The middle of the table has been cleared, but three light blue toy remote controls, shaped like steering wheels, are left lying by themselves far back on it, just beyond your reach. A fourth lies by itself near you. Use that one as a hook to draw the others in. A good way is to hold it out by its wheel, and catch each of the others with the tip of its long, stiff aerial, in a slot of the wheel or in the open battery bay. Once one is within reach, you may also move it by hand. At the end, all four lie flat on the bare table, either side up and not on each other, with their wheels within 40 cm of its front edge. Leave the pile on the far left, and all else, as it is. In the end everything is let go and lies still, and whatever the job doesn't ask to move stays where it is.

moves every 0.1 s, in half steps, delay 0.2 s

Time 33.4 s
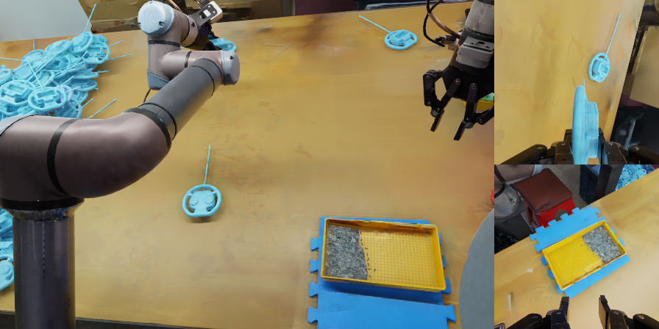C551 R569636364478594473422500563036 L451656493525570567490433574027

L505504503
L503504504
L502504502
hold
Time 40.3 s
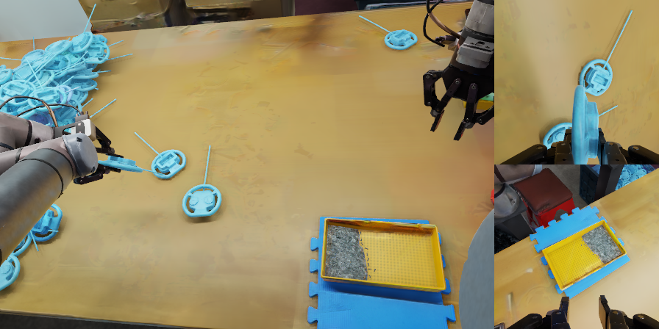C551 R569636364478594473422500563036 L393660382544584531525455586027

L458498351
L465498372
L474498403496500503490
L480498428
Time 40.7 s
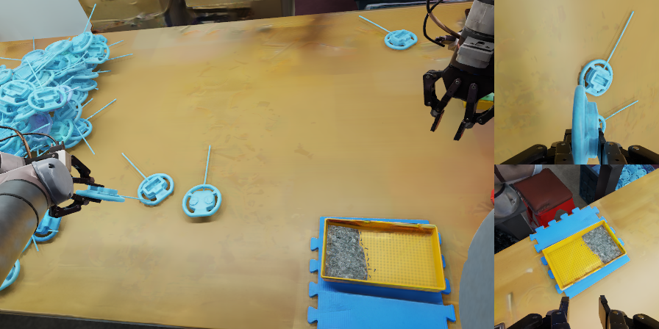C551 R569636364478594473422500563036 L387660363544585529525457586027

L488498453
L493500471
L495500485
L499500492
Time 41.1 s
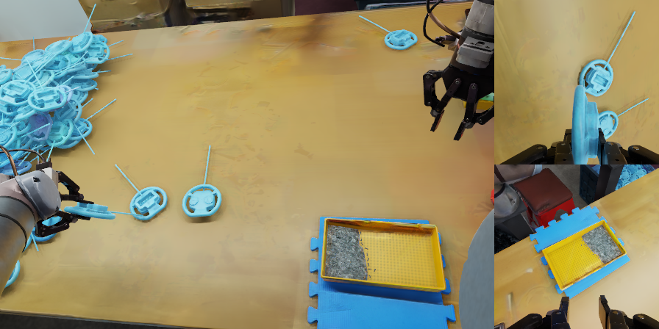C551 R569636364478594473422500563036 L385660355543585529526458587027

L499500496
hold
hold
hold
